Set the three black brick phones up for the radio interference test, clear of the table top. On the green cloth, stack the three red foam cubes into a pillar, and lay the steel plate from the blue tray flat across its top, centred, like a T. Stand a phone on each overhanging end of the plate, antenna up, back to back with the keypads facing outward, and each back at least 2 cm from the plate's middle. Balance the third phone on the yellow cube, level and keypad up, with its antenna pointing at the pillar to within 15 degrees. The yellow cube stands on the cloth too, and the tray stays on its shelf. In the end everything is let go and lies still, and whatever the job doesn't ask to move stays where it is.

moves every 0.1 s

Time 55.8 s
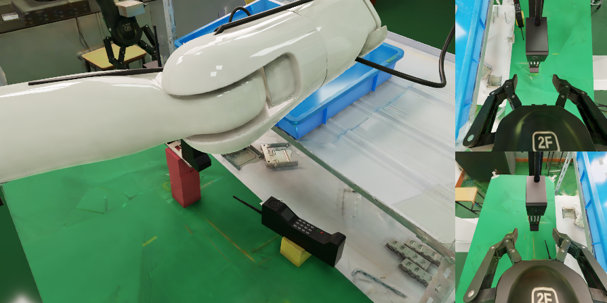C540 R494626420456575550576501565080e499550330 L446625467539579453425498434081e371545489

done
